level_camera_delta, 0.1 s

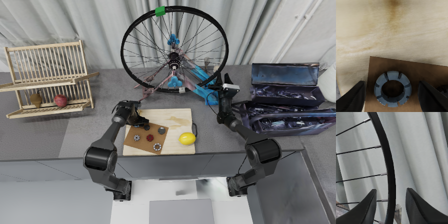R 265 664 603, 3 -26 97, 96 26 4, 33. L -191 870 438, 2 99 15, 99 0 -16, 57. Camera 904, -1 86 51, 100 2 0

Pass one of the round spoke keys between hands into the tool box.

R499502500499500500501 L500502498499500500500
